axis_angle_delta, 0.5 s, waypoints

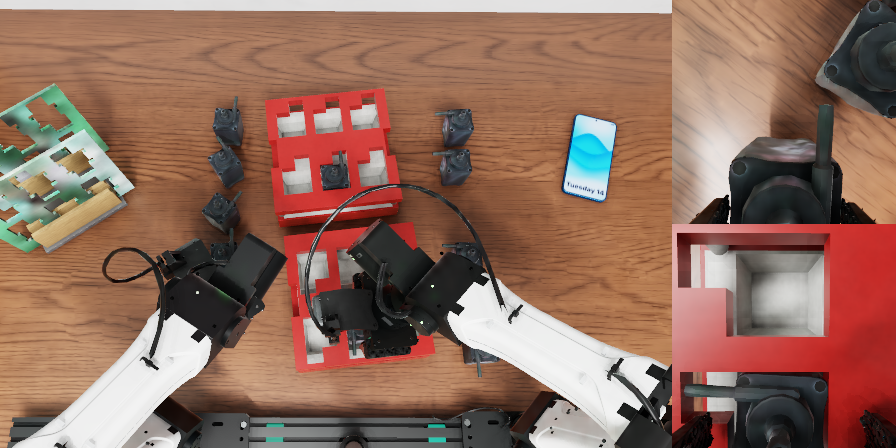R 157 -9 94, -3 38 -92, 99 13 2, 62. L 187 199 91, 28 22 -93, 57 -82 -2, 41. Camera 31 31 903, 32 0 -95, -1 -100 0

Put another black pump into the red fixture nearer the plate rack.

right position: 0.1 -0.6 3.8; rotation: -0.35 -0.81 -0.48 0.9; gripper: 6.3
left position: 1.3 -1.4 4.7; rotation: -0.39 -0.70 -0.60 3.6; gripper: 0.0
